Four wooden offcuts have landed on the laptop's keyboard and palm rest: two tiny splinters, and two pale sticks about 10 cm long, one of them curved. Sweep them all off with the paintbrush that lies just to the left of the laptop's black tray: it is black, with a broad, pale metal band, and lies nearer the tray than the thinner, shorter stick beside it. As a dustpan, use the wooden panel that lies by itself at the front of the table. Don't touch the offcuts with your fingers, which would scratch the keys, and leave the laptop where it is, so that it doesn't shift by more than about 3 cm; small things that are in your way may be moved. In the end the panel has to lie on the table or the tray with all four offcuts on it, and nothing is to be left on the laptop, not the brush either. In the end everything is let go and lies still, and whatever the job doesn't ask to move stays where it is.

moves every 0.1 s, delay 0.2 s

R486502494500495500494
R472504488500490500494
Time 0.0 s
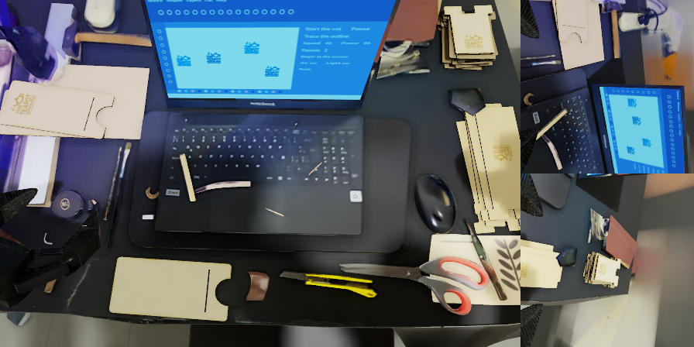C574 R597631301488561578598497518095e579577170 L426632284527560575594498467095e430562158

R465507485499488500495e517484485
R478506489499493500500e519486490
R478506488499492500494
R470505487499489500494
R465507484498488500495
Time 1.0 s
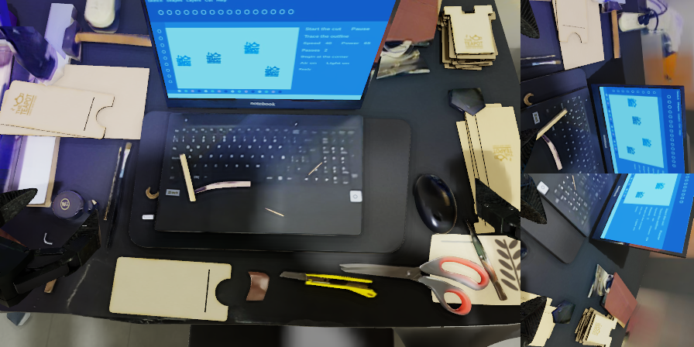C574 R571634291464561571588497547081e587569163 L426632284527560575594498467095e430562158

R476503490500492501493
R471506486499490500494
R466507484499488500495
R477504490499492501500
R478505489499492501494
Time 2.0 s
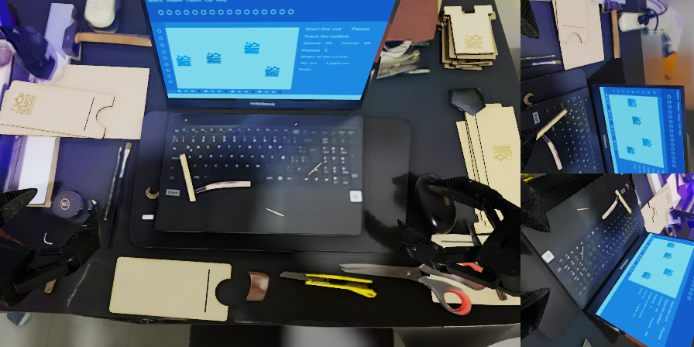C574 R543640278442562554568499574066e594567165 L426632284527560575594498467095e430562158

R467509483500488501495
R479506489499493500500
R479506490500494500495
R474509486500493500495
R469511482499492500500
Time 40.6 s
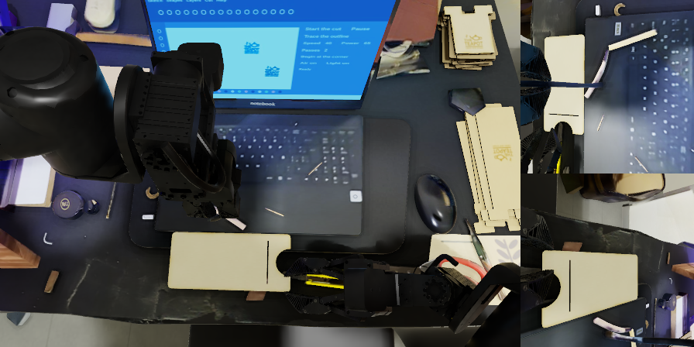C574 R500671250422562503504499600025e594581192 L476637273499599484600500495008e398551262

L497500480
L498501479
L498501478
L498501477
L498500478
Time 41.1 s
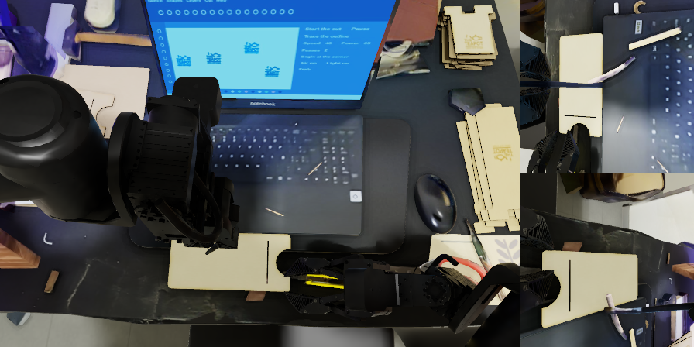C574 R500671250422562503504499600025e594581192 L475637263500599484600500495008e395549260

L498500477e496496498
L498500477e496495499
L496491493
L495483506
L491487521501496500493
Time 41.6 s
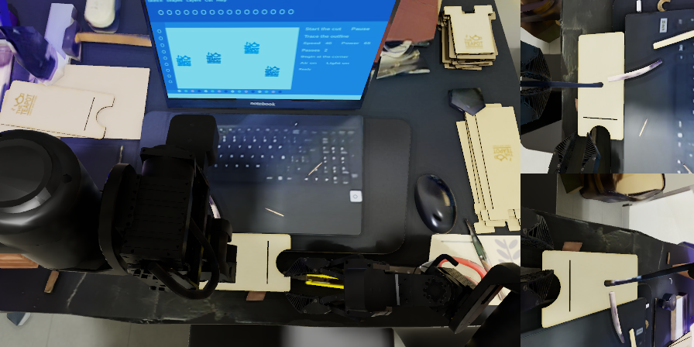C574 R500671250422562503504499600025e594581192 L475637253499599483600500495008e393549258

L489494528501492500493
L485498533501490500493
L484499535501490500493e492483499
L482499535501490501493e493485500
L482499535501490501493
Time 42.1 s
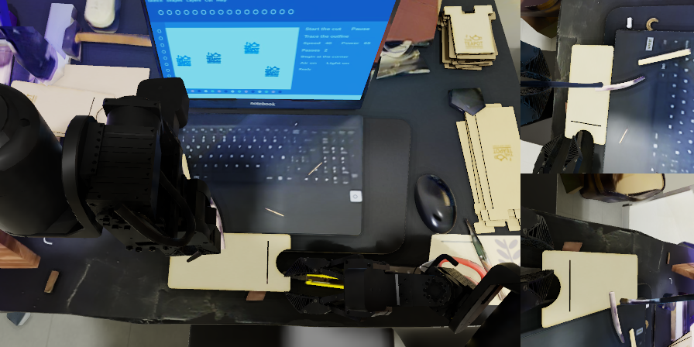C574 R500671250422562503504499600025e594581192 L470633263502598483600499506008e389543257

L483500534501490500493
L483499535501490500493
L489499522500494500493
L489499523501494500493
L488499525500492500493
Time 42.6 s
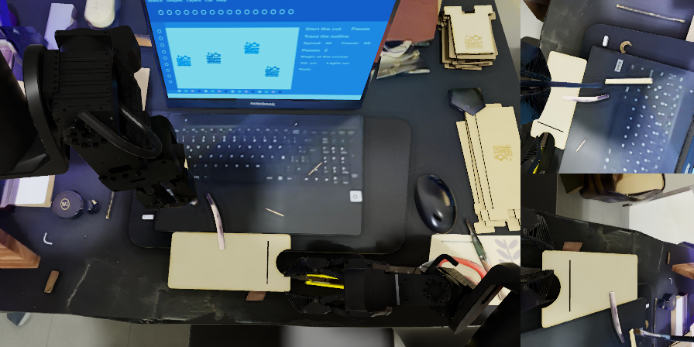C574 R500671250422562503504499600025e594581192 L462633279504599484597500523008e387538257

L487499527501492501493
L490499522501494500493
L495499513500497499493
L495500511500498500493
L495502510
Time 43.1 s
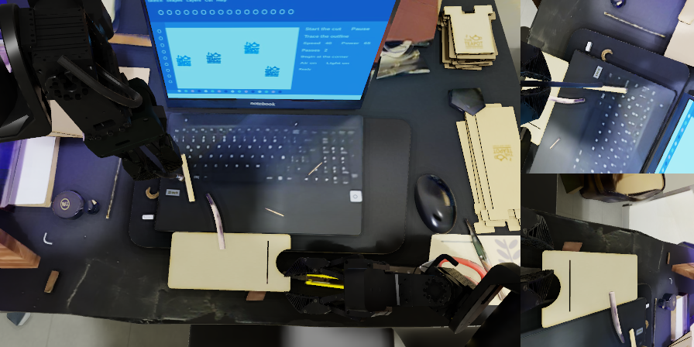C574 R500671250422562503504499600025e594581192 L457633290506599484594500533008e387537257

L496502510500498500493
L497501509
L498501508
L498501507
L498501506500499500493
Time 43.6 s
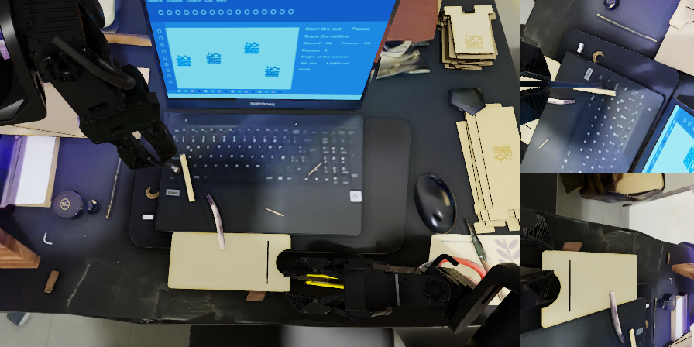C574 R500671250422562503504499600025e594581192 L454634294506599484593500536008e388537258

L498501507
L499500505
L500499502
hold
hold
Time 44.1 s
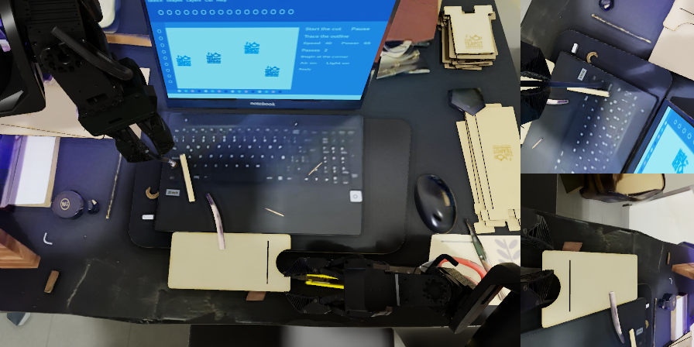C574 R500671250422562503504499600025e594581192 L453635297505599484593501537008e388537259

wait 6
L507497490
L514495479
L518497470
L518500468500501500493
L513501474
L512501475499502500493
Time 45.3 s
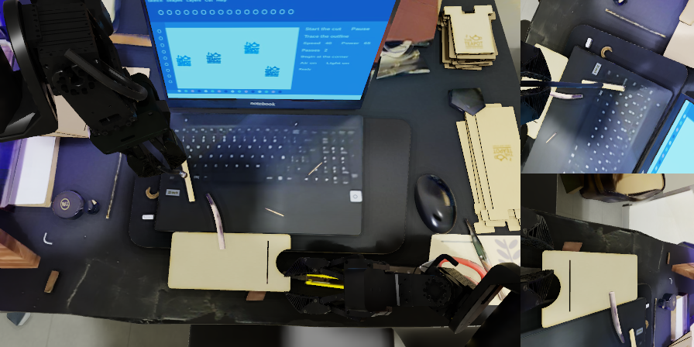C574 R500671250422562503504499600025e594581192 L459633289506599485593500537008e387538257

L514502473500502501493
L514505474
L511507480
L506508489499502500493
L505507493
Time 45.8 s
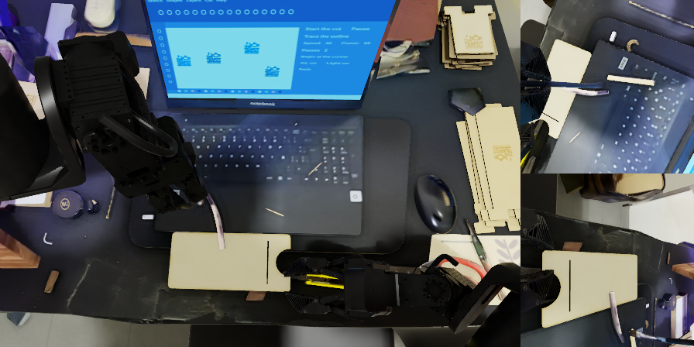C574 R500671250422562503504499600025e594581192 L466634277506599485594500535008e388540256

L505506497500502500493
L506504497500503500493
L509503496500505500493
L511502496500506500493
L515502494500507500493
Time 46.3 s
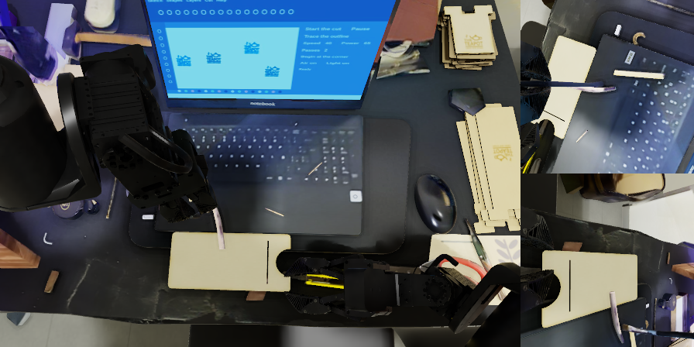C574 R500671250422562503504499600025e594581192 L469636275505599485595500531008e390542258

L515502493500507501493
L515501489500508501493
L513501488500509500493e511500513
L510501485500508500493e509498511
L506500486500507501493
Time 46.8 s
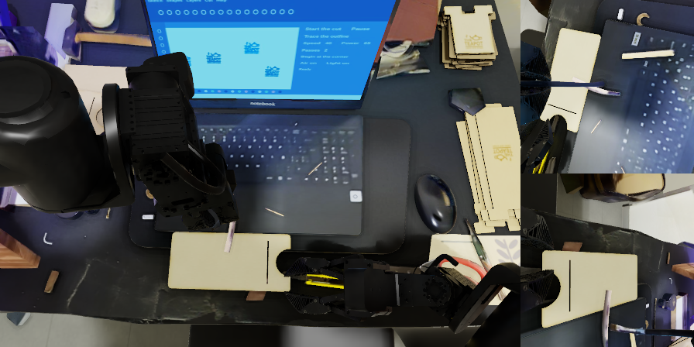C574 R500671250422562503504499600025e594581192 L477637271503599484598500518008e395545263

L504500488500506500493
L502501494500503500493
L500502494500502500493
L500502492500503500493
L500502491500503500493e503494506
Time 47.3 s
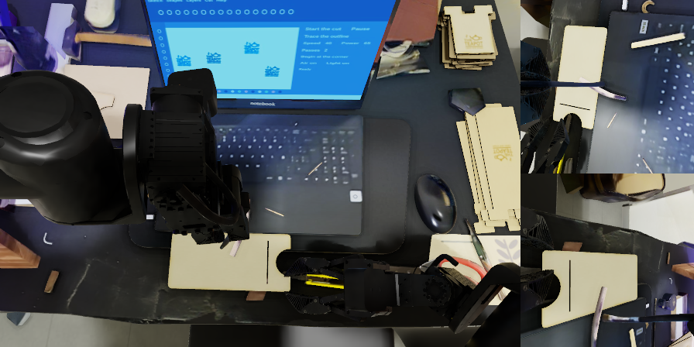C574 R500671250422562503504499600025e594581192 L479636266502599484600499509008e397545265

L499502492500503501493e503493507
L499501493500503501493
L500501493500503500493
L499501496
L499501498
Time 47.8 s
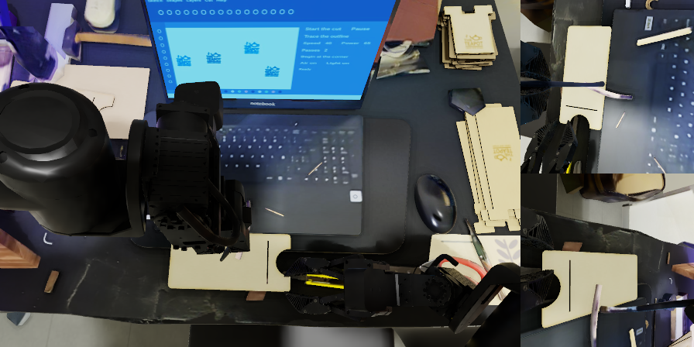C574 R500671250422562503504499600025e594581192 L480637262501599484600499504008e398543267

hold
hold
L498495503499501501493
L496488506498502501493
L500490513499503500493
L503495515501505500493
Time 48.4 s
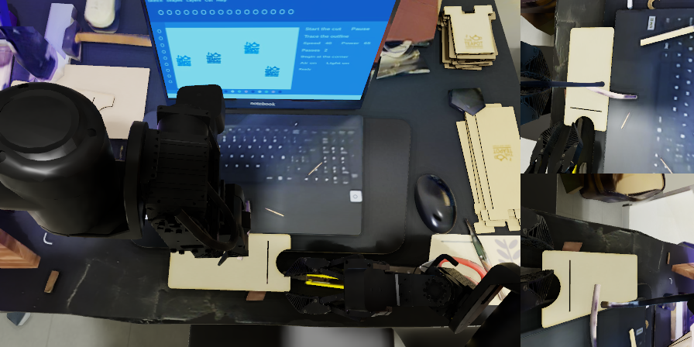C574 R500671250422562503504499600025e594581192 L479636261500598482600500502008e399543268

L510498522501509500493
L515498527500513500493e526490525
L515499530501512500493e527489525
L511500527501510500493
L507503517501506500493
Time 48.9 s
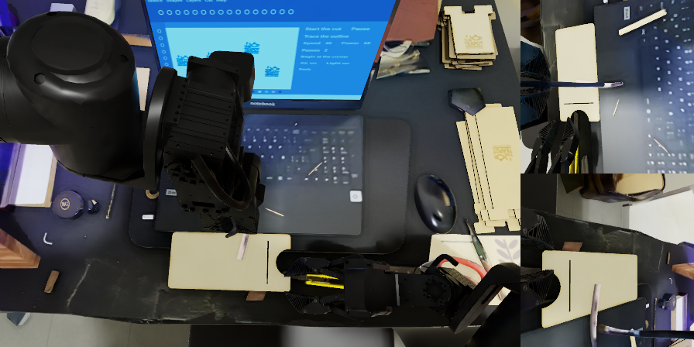C574 R500671250422562503504499600025e594581192 L483633270498598481599499486008e405540274

L504506511501503501493
L502508503
L500508501
L495506497
L493503497500499500493e495495499
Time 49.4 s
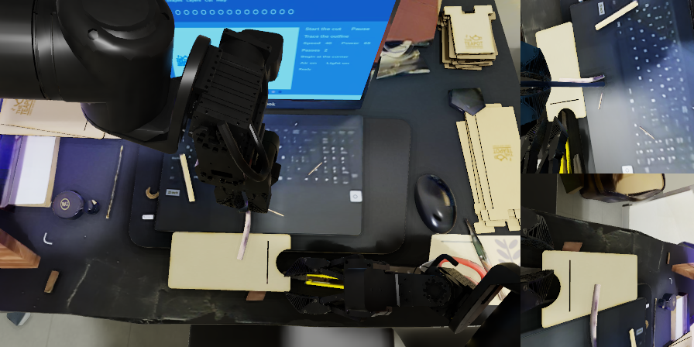C574 R500671250422562503504499600025e594581192 L486636277496598483597500478008e411538279

L491502496e493493498
L491501497500498500493
L488501495500497500493
L485500493500497500493
L483501489500497501493
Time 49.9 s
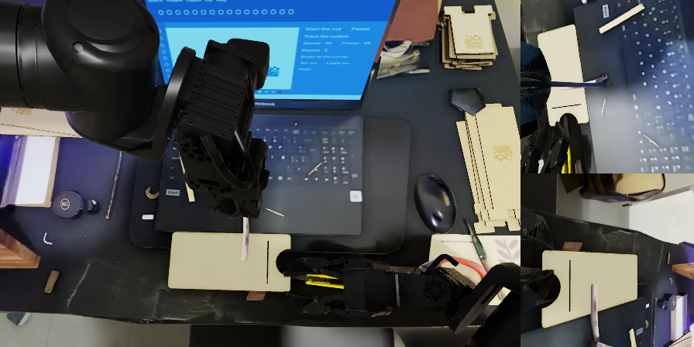C574 R500671250422562503504499600025e594581192 L482637275497598482598499480008e408537277

L483501488500497501493
L484501486499497500493
L484500486500497500493
L485501484500497500493
L487501483499497500493
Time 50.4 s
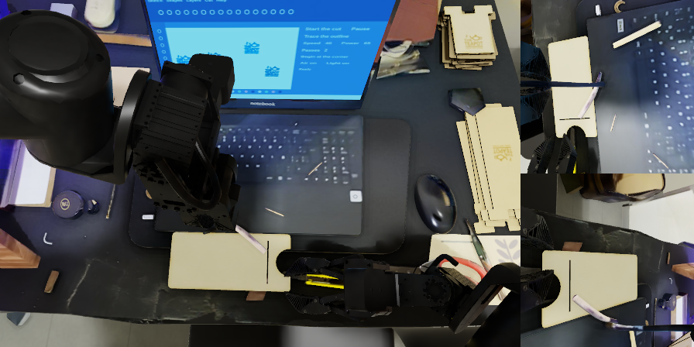C574 R500671250422562503504499600025e594581192 L474637270498598482599500485008e400536272

L488502482499497500493
L489503482500497500493
L490502480500496500493
L492501479499496500493
L493500478499497500493
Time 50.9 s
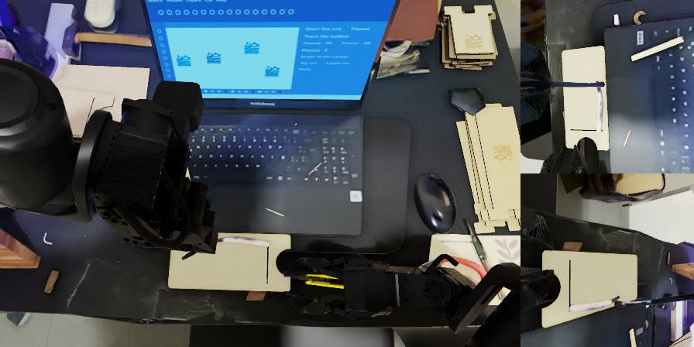C574 R500671250422562503504499600025e594581192 L468637262499598483600499490008e393536265

L493500479500497501493
L495492491
L497484504
L496487520500496500493
L494494527501492500493
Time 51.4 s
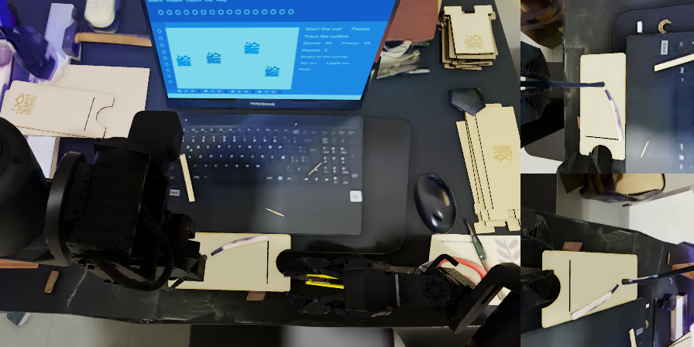C574 R500671250422562503504499600025e594581192 L465636254499598481600500495008e388536259

L491499534501489500493
L491499537500489500493
L491499534501490500493
L491500533501490500493
L491500534500489500493
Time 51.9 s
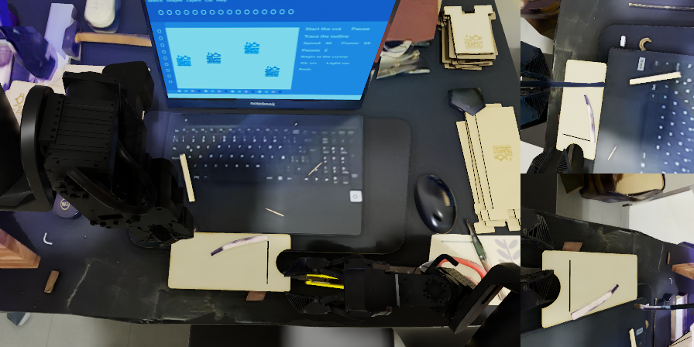C574 R500671250422562503504499600025e594581192 L461633268502598481600500510008e387532259

L491500536501489501493
L492499534501490501493
L493499531501491500493
L494499527501493500493e501505500
L495500521500494500493e501506500
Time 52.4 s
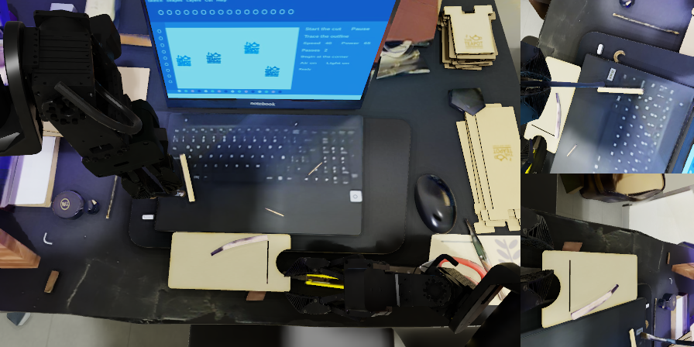C574 R500671250422562503504499600025e594581192 L457633283505598482596500528008e387531259

L498501511500496500493
L498502509
L498503509500498500493
L497503510
L498502508
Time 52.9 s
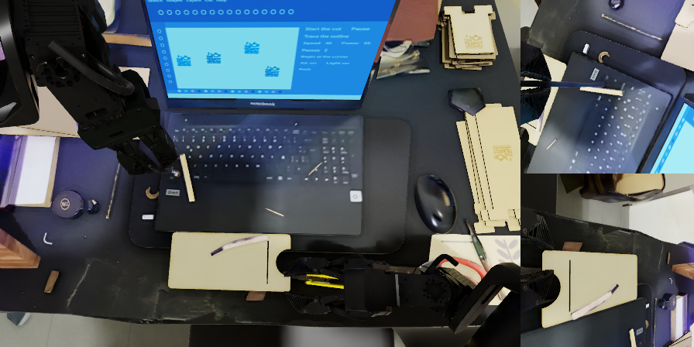C574 R500671250422562503504499600025e594581192 L455633292506598483594500535008e388532260

L499502507500499500493
L499502507
L499502507500499500493
L500502506e501507499
L500501504e500506498
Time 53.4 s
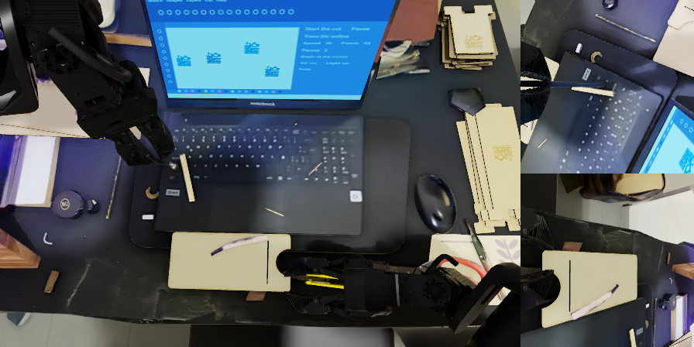C574 R500671250422562503504499600025e594581192 L454635295506598483593500536008e389533261

hold
hold
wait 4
R500500500499500501500 L501503500500499499493
R500499499 L501506500
R501500500 L504505501
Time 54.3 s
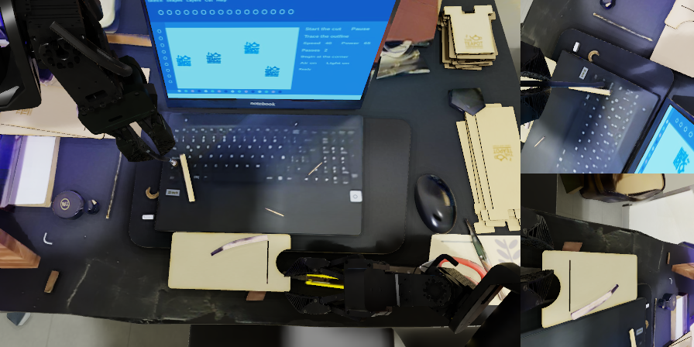C574 R500671250422562503504499600025e594581192 L454635297507598483593500537008e389534261

L507502502
L509501502
L510501503
L512501502
L514501503e508510505
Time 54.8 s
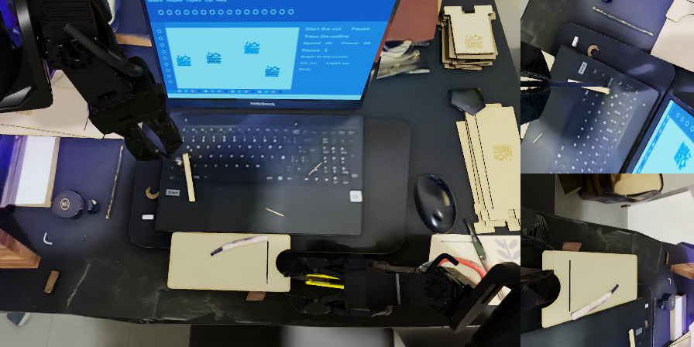C574 R500671250421562503504500600025e594581193 L456637297507598483593500537008e391536263

L518500501e509512505
L520500500
L521500497499502500493
L520500495499504500493
L519500492500507500493
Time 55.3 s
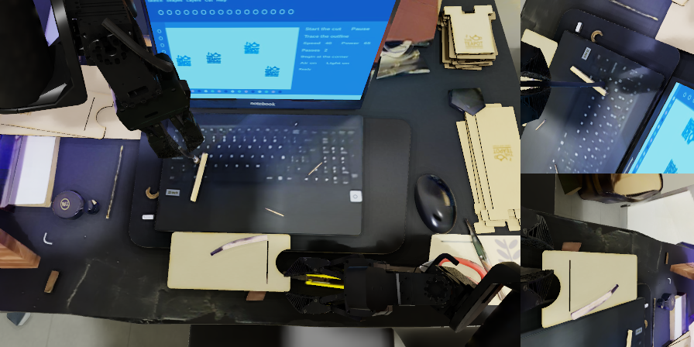C574 R500671250421562503504500600025e594581193 L464637298507598483593500537008e395539266

L516500490500509500493
L515500487499511500493
L513500487500511500493
L512501486500510500493
L511500483500510500493
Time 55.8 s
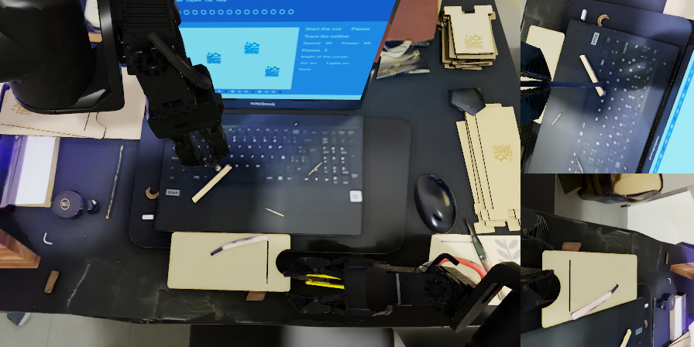C574 R500671250421562503504500600025e594581193 L473637294505598481597500523008e400541270

L509500481500511500493
L507500480500511500494
L505500480500511500493
L503500479500511500493
L501494488500507500494
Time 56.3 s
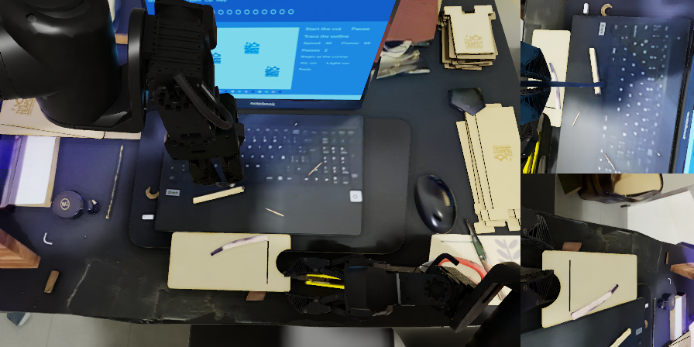C574 R500671250421562503504500600025e594581193 L478637285501598481600500504008e403542272

L500489497499504500493
L502491497
L504495493501501500493
L509498479500502500493
L512500470500502500494e503500503
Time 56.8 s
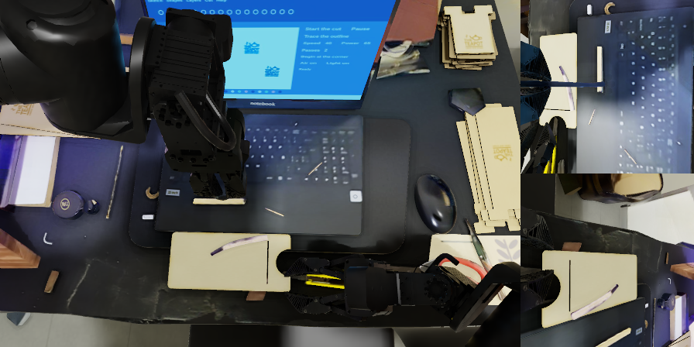C574 R500671250421562503504500600025e594581193 L479634280499598481600500495008e403541272

L512501469499503500494e505499504
L510499474
L506503484
L504508488
L501509493
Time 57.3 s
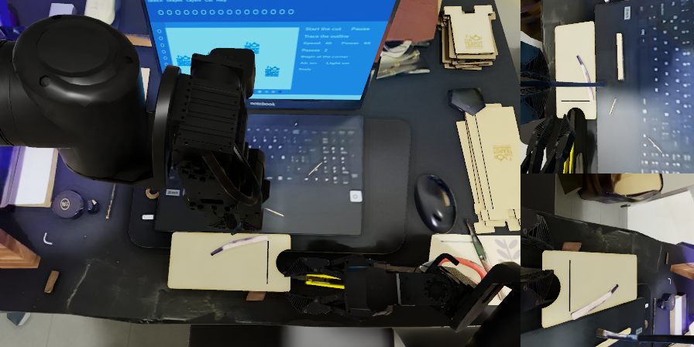C574 R500671250421562503504500600025e594581193 L484634269499598481600500492008e405542273

L499508494500501500494e503495505
L496506491500502500494e501493504
L492503488500504501494
L490502483500504500494
L488501481500505500494
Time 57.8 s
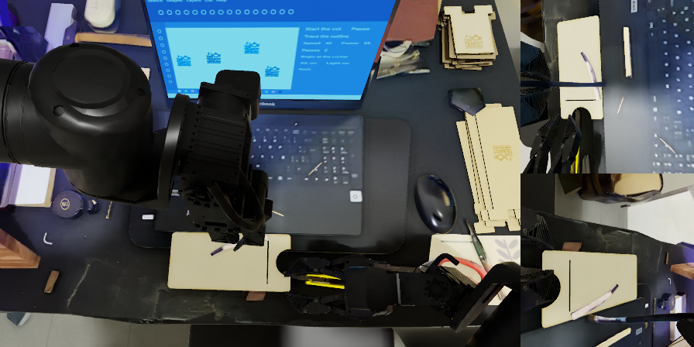C574 R500671250421562503504500600025e594581193 L484637264498598481599500489008e405542274

L487501479499505500494
L486501479499505500493
L489491493
L494481506e495482503
L495485525501496500494e496481504
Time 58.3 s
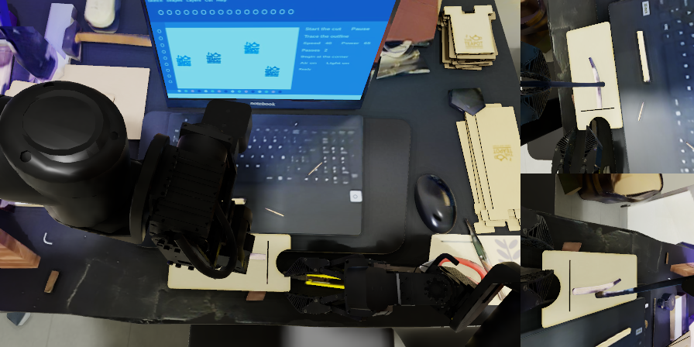C574 R500671250421562503504500600025e594581193 L478637256497598481598500481008e401541271

L492494533501494500494
L490500536501493500494
L491499534501494500494
L492499529500495500494
L494499524501496500494
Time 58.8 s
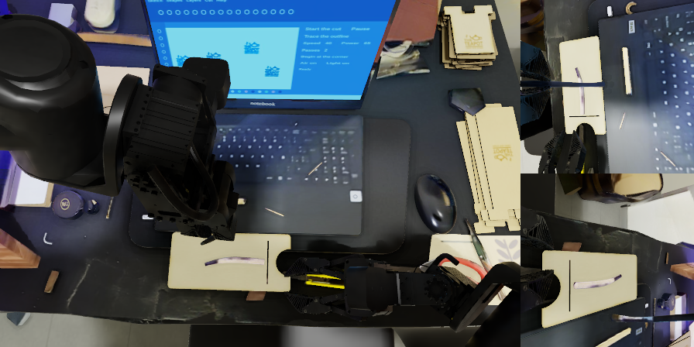C574 R500671250421562503504500600025e594581193 L475633268498598481599499487008e399535271

L497500515501497500494
L498501510
L497502510
L498502511500498500494
L499502509
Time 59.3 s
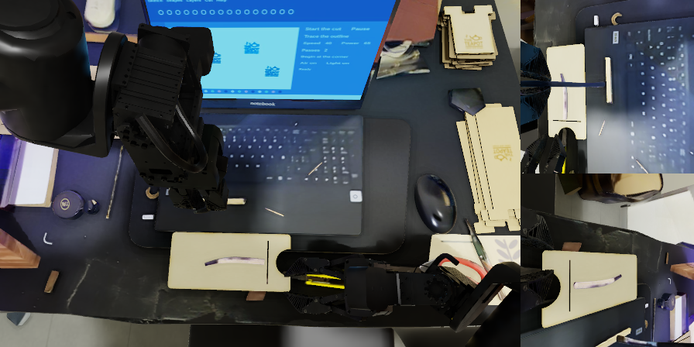C574 R500671250421562503504500600025e594581193 L472633277499598481600500492008e399533272

L499502508
L499501507
L499501507
L499501507500499500494
L499500505
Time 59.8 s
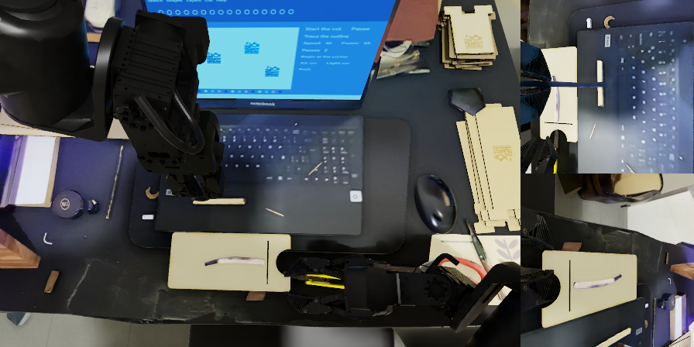C574 R500671250421562503504500600025e594581193 L471635281499598481600500493008e400533272

L500500502
hold
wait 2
L501503500500498500494
L500507500500496500494
L499507495
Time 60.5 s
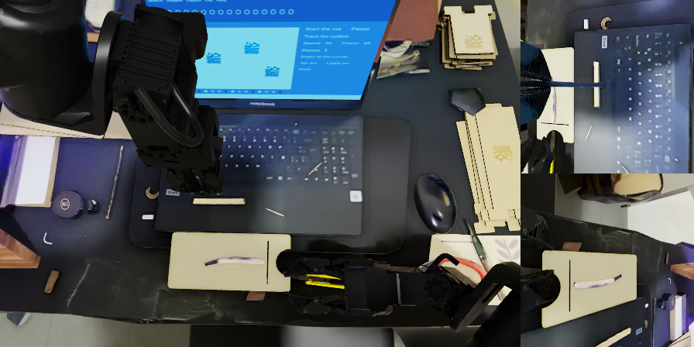C574 R500671250421562503504500600025e594581193 L471635283499598481600500495008e400533273

L499505492
L499502484
L498501479
L497501476499501500494
L497501476
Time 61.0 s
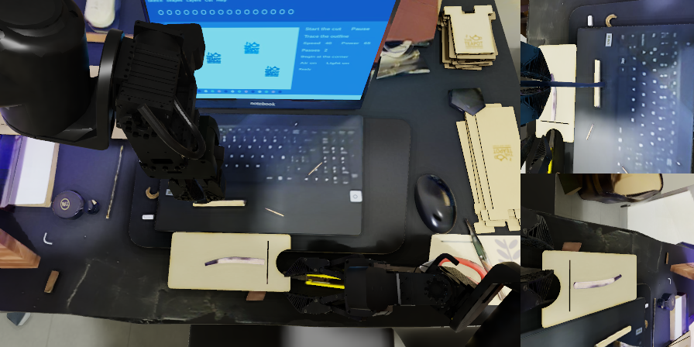C574 R500671250421562503504500600025e594581193 L471637279500598482600500498008e399534271

L497501476
L498501475499501500494
L498502475
L497502476500501501494
L497502476
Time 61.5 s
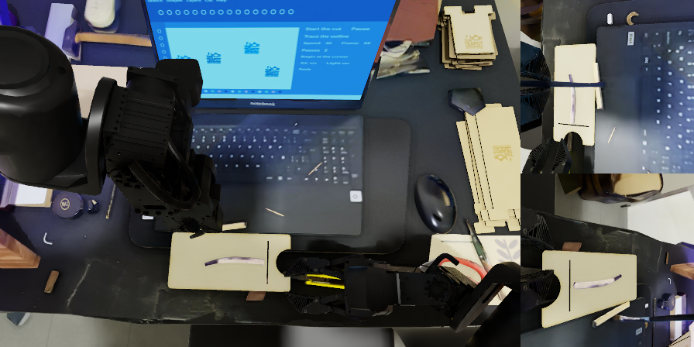C574 R500671250421562503504500600025e594581193 L470637268500598481600499496008e395536267

L498501475499501500494
L501494480506501499494
L504488485513501499494
L511489492507505499494
L516495502500510500494
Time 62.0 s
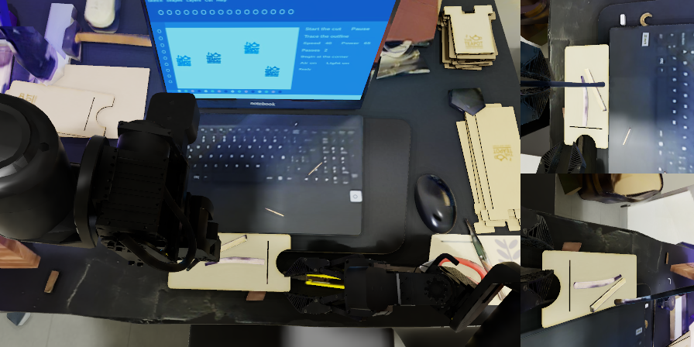C574 R500671250421562503504500600025e594581193 L470636260499599490600500495008e393537265

L522498520501513500494
L527499525501514500494
L521499520501510500494
L519499519501509500494
L518500517500510500494
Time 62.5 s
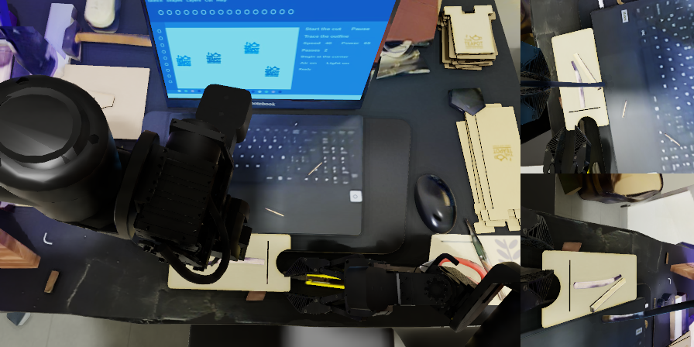C574 R500671250421562503504500600025e594581193 L480634263498600492597500476008e401538272

L518499518501509499494
L514499514501506500494
L511501510501504500494
L509502508
L507503507500502500494e511495507
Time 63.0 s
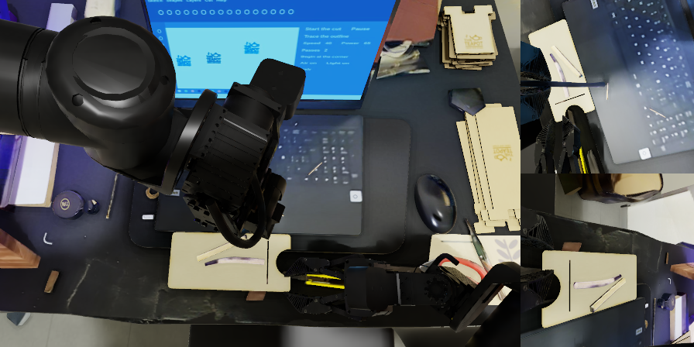C574 R500671250421562503504500600025e594581193 L488634270497600493592500462008e412537280

L506502505e511494507
L504502505
L504503504500501500494
L504503504500502500494
L503502503
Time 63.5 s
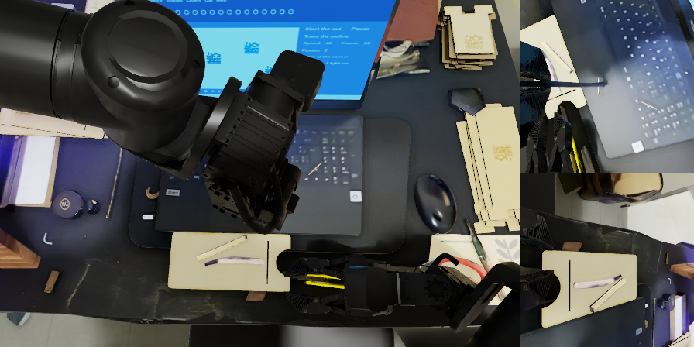C574 R500671250421562503504500600025e594581193 L492635273498600494591499459008e416535283

L502501502
hold
hold
hold
hold
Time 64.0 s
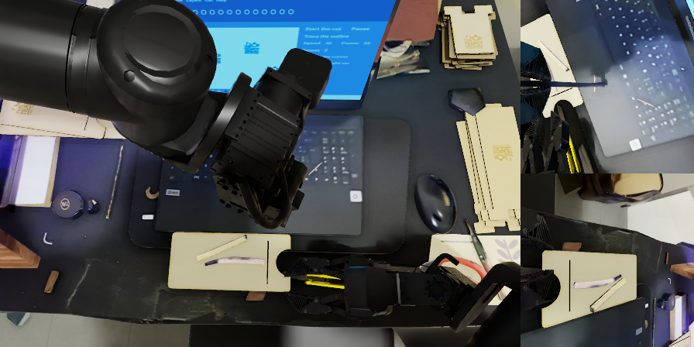C574 R500671250421562503504500600025e594581193 L493636275498600494591500458008e418536283

L500504499500498500506
L500508497499496501500
L498508494
L496506492
L495503489
L494502486
L493501483500499500500
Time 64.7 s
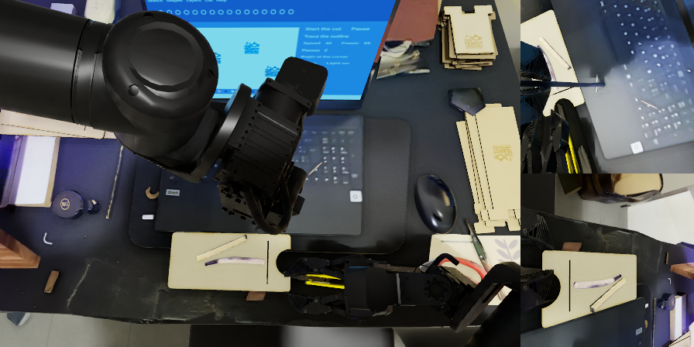C574 R500671250421562503504500600025e594581193 L493638273497600493592500461008e418537283

L492501482
L492501481500498500500
L493501481
L493502480499498500500
L493502481
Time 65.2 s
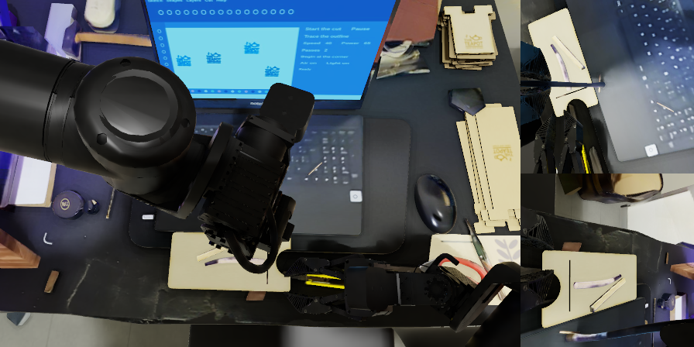C574 R500671250421562503504500600025e594581193 L490639265498600494593500463008e414539280

L492502482
L493502481500499500500
L497492493e498493501
L501481503e501484506
L511484517501491500500
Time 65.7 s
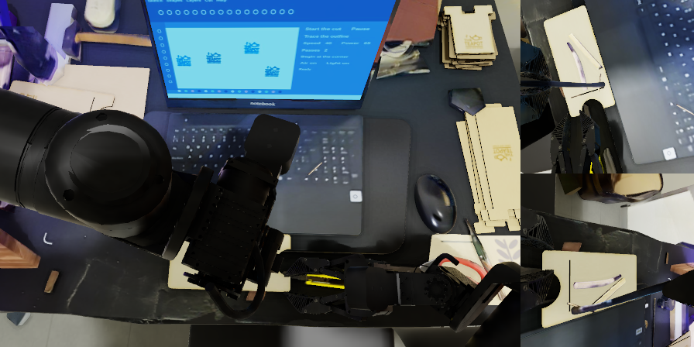C574 R500671250421562503504500600025e594581193 L487639256498600493594499465008e411541277

L518492519501483500500
L520498519500480500500
L521500519500480500500
L522500521500480500500
L522500520500481500500e516504506
